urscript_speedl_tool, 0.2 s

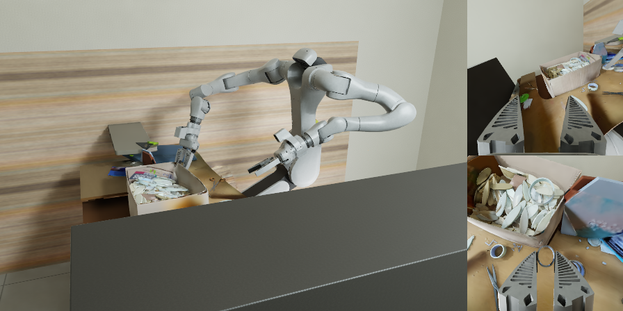R -262 757 1864, -29 89 -34, -76 0 65, 46. L 83 636 1547, -86 42 -30, -18 29 94, 118. Camera 830, 0 34 94, 100 0 0

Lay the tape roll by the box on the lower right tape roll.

speedl(in_tool([-0.006, -0.001, 0.001, 0.00, 0.00, 0.00]), a=5) # right
rq_move(167) # right
speedl(in_tool([0.000, 0.000, 0.000, 0.00, 0.00, 0.00]), a=5) # left
rq_move(3) # left
